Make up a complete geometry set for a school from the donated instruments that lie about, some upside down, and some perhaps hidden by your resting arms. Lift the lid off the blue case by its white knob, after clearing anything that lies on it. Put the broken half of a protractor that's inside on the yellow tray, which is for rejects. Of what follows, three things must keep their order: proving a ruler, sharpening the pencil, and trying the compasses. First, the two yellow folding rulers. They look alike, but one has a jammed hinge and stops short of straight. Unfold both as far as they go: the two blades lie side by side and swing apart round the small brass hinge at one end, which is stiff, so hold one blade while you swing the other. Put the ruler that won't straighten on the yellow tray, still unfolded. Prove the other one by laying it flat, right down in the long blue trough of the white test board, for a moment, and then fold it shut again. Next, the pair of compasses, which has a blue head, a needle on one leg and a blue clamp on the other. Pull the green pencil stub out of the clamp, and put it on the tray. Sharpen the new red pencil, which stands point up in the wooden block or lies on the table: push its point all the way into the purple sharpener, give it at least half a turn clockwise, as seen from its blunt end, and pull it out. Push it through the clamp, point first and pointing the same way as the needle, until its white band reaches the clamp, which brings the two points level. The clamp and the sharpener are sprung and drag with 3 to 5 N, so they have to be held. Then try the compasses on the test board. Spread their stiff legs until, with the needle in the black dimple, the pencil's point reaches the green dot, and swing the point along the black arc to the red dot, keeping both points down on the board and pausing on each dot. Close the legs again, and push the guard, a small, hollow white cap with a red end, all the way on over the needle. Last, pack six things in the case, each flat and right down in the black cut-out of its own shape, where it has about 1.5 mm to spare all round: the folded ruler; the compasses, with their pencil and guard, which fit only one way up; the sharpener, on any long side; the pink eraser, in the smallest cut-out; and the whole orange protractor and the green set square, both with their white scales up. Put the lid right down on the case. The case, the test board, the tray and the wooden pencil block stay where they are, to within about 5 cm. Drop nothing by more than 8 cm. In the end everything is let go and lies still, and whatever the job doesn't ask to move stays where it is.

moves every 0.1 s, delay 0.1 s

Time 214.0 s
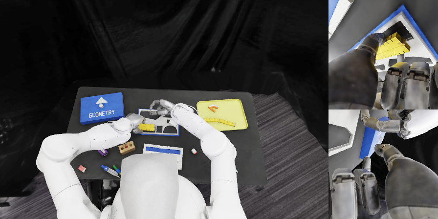C564 R480764374414548482498463407021e554695299 L466777353514599500506499600038e399680291

L500504500
L500503500
L500503500501499499500
L500503500
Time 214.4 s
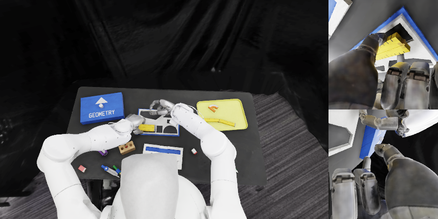C564 R480764374414548482498463407021e554695299 L466779352514599502506497600038e400681291

L499503500
L500503500
L500503500
L500503500
